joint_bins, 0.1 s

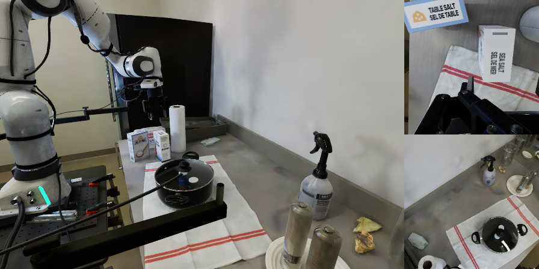R joints 25 4 4 -129 -4 135 112, 475 253 254, 4 -1 -100, 98 17 4, 74. Camera 258 -797 564, 38 85 -36, 91 -41 0

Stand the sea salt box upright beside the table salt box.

128 128 128 128 128 128 128 213
